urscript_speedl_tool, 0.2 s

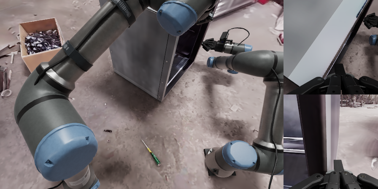R 424 767 914, -84 22 50, 51 0 86, 0. L 182 369 542, 6 83 55, 99 0 -11, 1. Camera 938, 1 85 53, 100 -1 0

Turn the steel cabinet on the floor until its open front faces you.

speedl(in_tool([-0.003, 0.011, -0.009, -0.05, 0.03, 0.02]), a=5) # right
rq_move(255) # right
speedl(in_tool([-0.021, 0.050, 0.012, -0.03, -0.04, 0.03]), a=5) # left
rq_move(253) # left
